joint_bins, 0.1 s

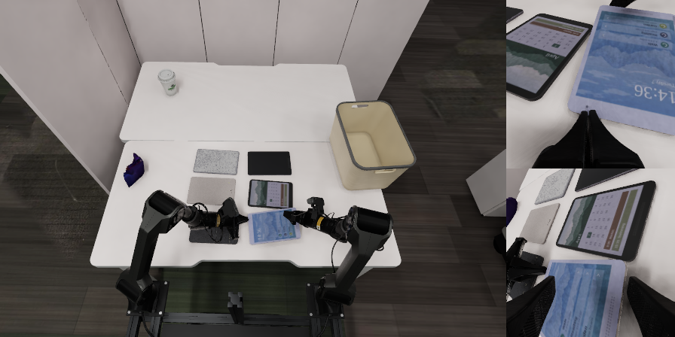R joints -14 108 -24 -71 -50 58, 302 -210 65, 51 64 -58, 24 -75 -62, 73. L joints -31 130 -46 49 -49 -12, 295 -21 13, 25 -81 -54, -95 -31 2, 2. Camera -152 -34 1096, 54 -1 -84, 1 -100 2

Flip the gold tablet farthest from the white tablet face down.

123 131 124 116 122 140 184 129 128 128 129 128 128 5
